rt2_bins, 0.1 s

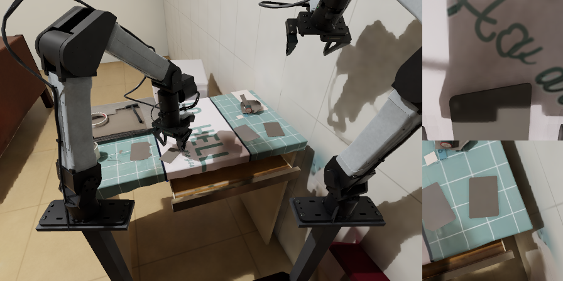R 275 -251 329, 50 1 -87, 1 -100 -1, 98. L 251 124 30, 0 1 -100, -47 -88 -1, 68. Camera -353 16 521, 79 -2 -62, -2 -100 1

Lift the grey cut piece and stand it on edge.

0 128 128 128 128 128 128 0 128 128 126 128 128 128 81
